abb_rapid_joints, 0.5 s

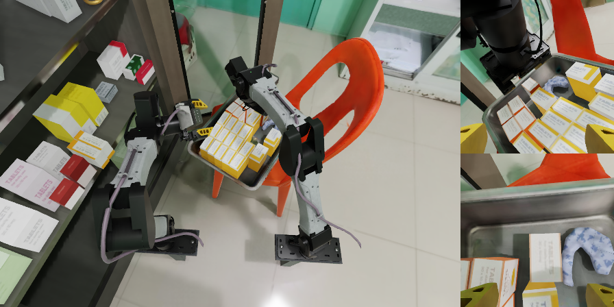R joints 30 129 122 -69 32 62, 470 -62 143, 45 -35 -82, -59 -81 2, 58. L joints 7 75 47 -6 69 56, 324 115 236, 42 -88 -21, -86 -31 -41, 61. Camera -143 35 895, 47 0 -88, 5 -100 2
T_ROB_R: MoveAbsJ [29.9,129.0,122.2,-68.7,32.1,61.6], vmax, fine, tool0;
T_ROB_R: g_MoveTo 57.9;
T_ROB_L: MoveAbsJ [7.3,74.6,47.0,-6.3,68.9,56.4], vmax, fine, tool0;
T_ROB_L: g_MoveTo 60.6;

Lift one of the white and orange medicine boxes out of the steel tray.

T_ROB_R: MoveAbsJ [28.1,128.9,118.5,-63.3,31.3,58.6], vmax, fine, tool0;
T_ROB_R: g_MoveTo 43.7;
T_ROB_L: MoveAbsJ [7.3,74.6,47.0,-6.3,68.7,56.4], vmax, fine, tool0;
T_ROB_L: g_MoveTo 60.5;
